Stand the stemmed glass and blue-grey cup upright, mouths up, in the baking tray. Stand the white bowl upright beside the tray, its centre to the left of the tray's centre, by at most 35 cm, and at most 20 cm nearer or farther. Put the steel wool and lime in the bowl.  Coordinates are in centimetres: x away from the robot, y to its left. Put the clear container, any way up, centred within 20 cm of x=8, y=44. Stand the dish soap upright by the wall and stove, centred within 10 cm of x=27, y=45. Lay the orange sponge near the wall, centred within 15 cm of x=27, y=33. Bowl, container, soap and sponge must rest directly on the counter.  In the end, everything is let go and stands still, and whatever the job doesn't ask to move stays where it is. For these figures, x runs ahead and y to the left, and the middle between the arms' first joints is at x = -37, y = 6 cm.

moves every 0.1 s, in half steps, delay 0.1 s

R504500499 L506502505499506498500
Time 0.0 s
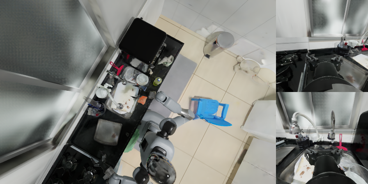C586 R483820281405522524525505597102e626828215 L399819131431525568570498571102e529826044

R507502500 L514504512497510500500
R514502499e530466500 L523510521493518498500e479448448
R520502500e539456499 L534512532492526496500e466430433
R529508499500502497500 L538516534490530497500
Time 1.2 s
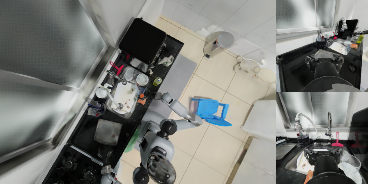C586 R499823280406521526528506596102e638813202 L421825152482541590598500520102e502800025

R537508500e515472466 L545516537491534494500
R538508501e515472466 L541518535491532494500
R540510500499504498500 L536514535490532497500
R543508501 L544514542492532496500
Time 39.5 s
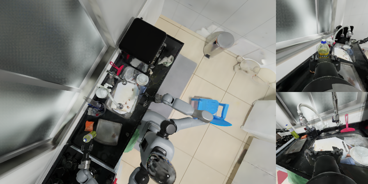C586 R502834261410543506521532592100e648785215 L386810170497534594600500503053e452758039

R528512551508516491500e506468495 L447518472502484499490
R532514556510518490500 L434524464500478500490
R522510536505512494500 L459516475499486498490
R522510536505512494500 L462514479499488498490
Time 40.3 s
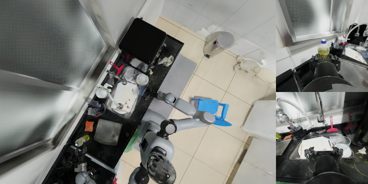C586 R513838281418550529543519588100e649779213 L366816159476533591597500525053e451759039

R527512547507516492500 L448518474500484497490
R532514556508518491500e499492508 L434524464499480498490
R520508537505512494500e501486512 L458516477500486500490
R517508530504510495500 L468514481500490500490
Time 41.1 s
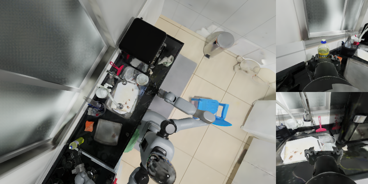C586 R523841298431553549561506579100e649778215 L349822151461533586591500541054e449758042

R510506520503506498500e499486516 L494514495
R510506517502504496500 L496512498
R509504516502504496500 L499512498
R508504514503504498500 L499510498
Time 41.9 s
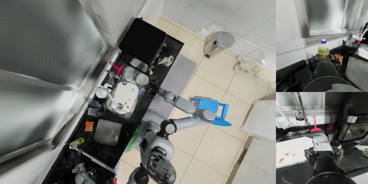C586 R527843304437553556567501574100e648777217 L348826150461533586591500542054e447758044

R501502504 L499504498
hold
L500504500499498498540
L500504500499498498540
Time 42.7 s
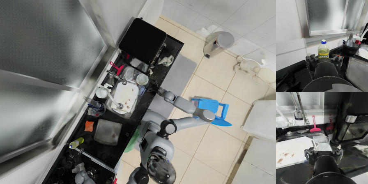C586 R527843305437553556567501574100e648778217 L348826150460533586591500542099e447758044

L502506499
L502504499
hold
hold
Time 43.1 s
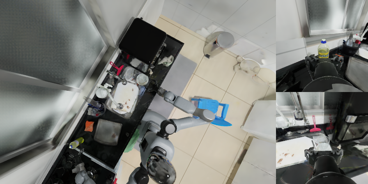C586 R527843305437553556567501574100e648778218 L348827150460533586591500542101e447758044

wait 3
R496504505 L502498496
R493508510 L503496490
R483516520 L507490482
R476524525 L510488480
R466532535 L518482467
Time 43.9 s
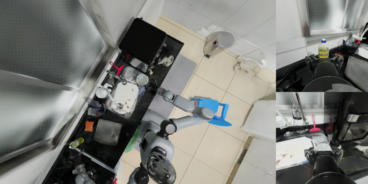C586 R525845308437553557567501574100e647779223 L349826147460533585591500542101e449759041

R462538543 L524476455
R464536542 L522476456
R473530530 L516478471
R479524523 L512476479
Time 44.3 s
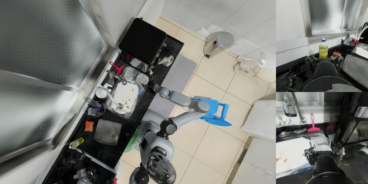C586 R518852316437553557567501574100e642782236 L353824138460534585591500542101e458765034

R486516515 L508482487
R492510509 L506486491
R495504504499502498460 L503490498
R498502501499502498460 L500492500
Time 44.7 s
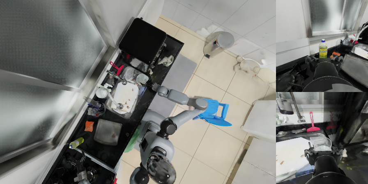C586 R515855319437553557567501574096e639783241 L355822135460534585591500542101e462769031

R499500498500500500460 L500494503
R500500497500500500460 L500494503
R500502497500500500460 L500494503
R500502497500500500460 L500494503
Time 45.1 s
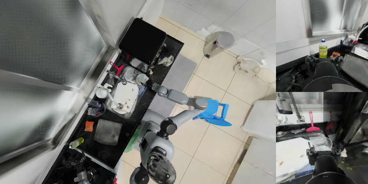C586 R515855319438554557568500573089e639783241 L355822135460534585591499542101e462770031

R500482497 L498494501
R500462497 L498496501
R497434502
R494418502
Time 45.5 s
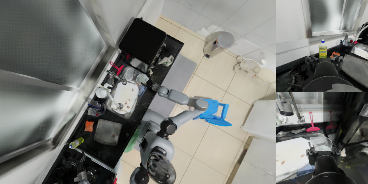C586 R516852318439555556568501573089e640783240 L355821135461533586591500542101e462770031

R494414502
R496420498
R498430497e508478491
R498442497e508468497
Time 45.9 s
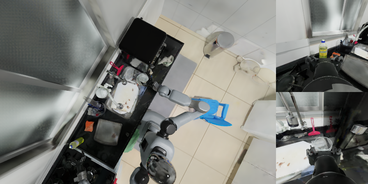C586 R516838317438555556568501573089e642783236 L355821135460533586591500542101e462769031

R498454497
R498462497
R499472498e503472500
R498474501e502462503
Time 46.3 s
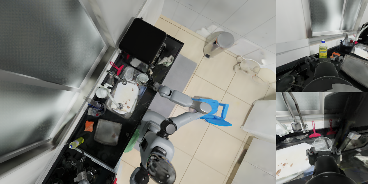C586 R516830316438555556568501573089e642779235 L355821135460533586591500542101e462769031

R500478500
R497476500
R499478498
R499476498e502478499
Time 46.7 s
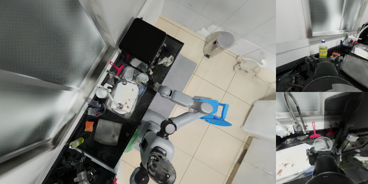C586 R516827315438555556568501574089e643775235 L355821135460533586591500542101e462769031

R498476501e502474499
R498482501
R497488502
R498492504
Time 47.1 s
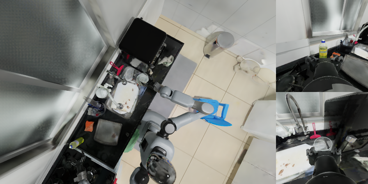C586 R516825315438555557568501573089e643772235 L355821135460533586591500542101e462769031

R498494504
R498492504
R498492504
R500494503
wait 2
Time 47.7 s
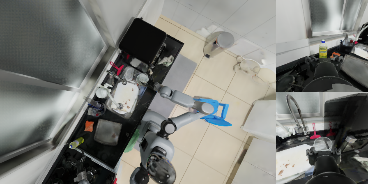C586 R516824315438554557568500573089e643772235 L355821135460533586591500542101e462769031

R497498492500494500490
R494498485500490500490
R487502462503480500490
R479504441503470500490
R485506454500480500490
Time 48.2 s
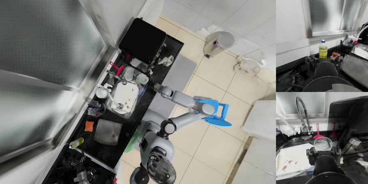C586 R512824309431553550558499581089e644771233 L355821135460533586591500542101e462769031

R487504460500482500490
R483502450503476500490
R481502444503472500490
R481502444500472500490
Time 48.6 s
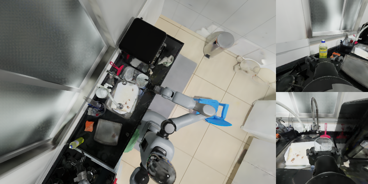C586 R508824299423552538543498590089e645769231 L355821135460533586591500542101e462769031

R481500447500474500490e500514497
R480500450503474500490e500520497
R477500442501472502490
R477502435501470502490
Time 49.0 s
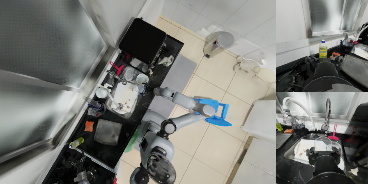C586 R503824287417551522524497597089e645770231 L355821135460533586591500542101e462769031

R482502449500476500490
R482500449498478501490e496516511
R477496439498476504490e494522512
R480496450497480502490
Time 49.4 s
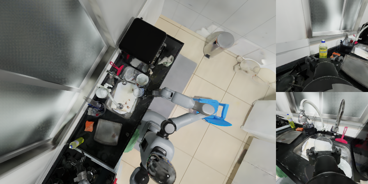C586 R499824275414550506505497600089e644771233 L355821135460533586591500542101e462769031

R478496444497480502490
R475494436497476502490
R480496443497480502490
R481496444497480502490e488514521
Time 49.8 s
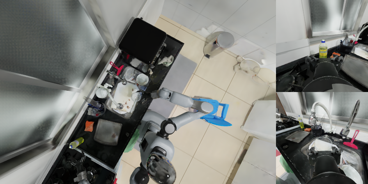C586 R494822264413549492490498599089e642772238 L355821135460533586591500542101e462769031

R478496434497476502490e486514528
R479494445497480502490
R481496444497480502490
R477496435497476502490
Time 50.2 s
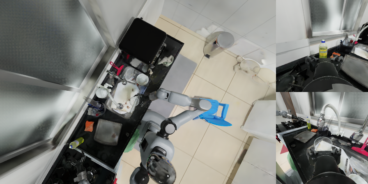C586 R490821252414547478475499597089e639773243 L355821135460533586591500542101e462769031

R480496443497480502490
R481494442497480502490
R478494434497476502490
R481494442497478502490
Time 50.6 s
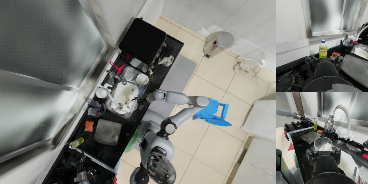C586 R485820240418545465461500592089e634773251 L355821135460533586591500542101e462769031

R481494444497480502490
R475494439496480501490
R472492431496478501490
R481496454498484501490
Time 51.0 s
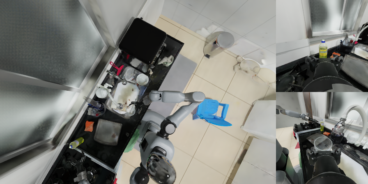C586 R480818228424543452447501585089e627772260 L355821135460533586591500542101e462769031

R473494463499494498490
R457488459
R453484443499498496490
R469490458
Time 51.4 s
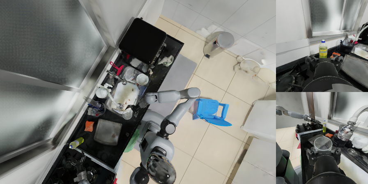C586 R472817220426544449444502583089e617770269 L355821135460533586591500542101e462769031

R467488462499500496490
R453486460498504494490
R461484457
R462486459500500497490
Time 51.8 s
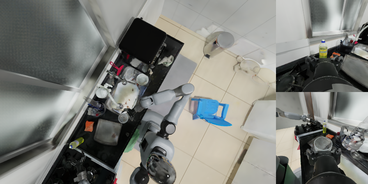C586 R464814212426545450446504584089e603768278 L355821135460533586591500542101e462769031

R452484459499504496490
R460486460500502497490
R460490463502502496490e418464524
R449490461501502494490e401456521
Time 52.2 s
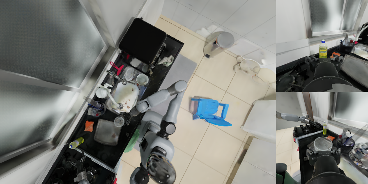C586 R455811204426547452448506585089e588764284 L355821135460533586591500542101e462769031

R443488457502502496490
R461494474
R457504479502502499490
R441516484503504498490
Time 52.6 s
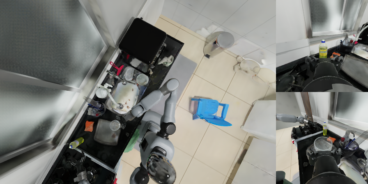C586 R445810197426549454450507586089e570758287 L355821135460533586591500542101e462769031

R432520478503504498490
R456512488e438478494
R457514489503502500490e441480491
R443524490504504499490
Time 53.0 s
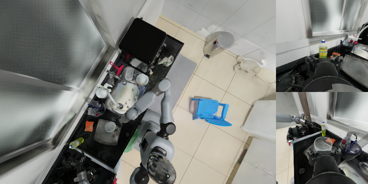C586 R435813194426551456452506588089e554755286 L355821135460533586591500542101e462769031

R434530484504504499490
R456522491
R454518492502502499490
R440522490504504499490
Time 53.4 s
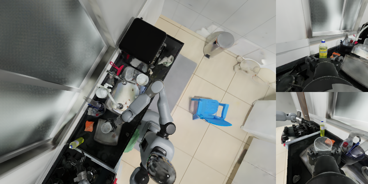C586 R424817191425552459454503589089e541754284 L355821135460533586591500542101e462769031

R432524486504504499490
R453516490
R461516494502504499490
R461518494
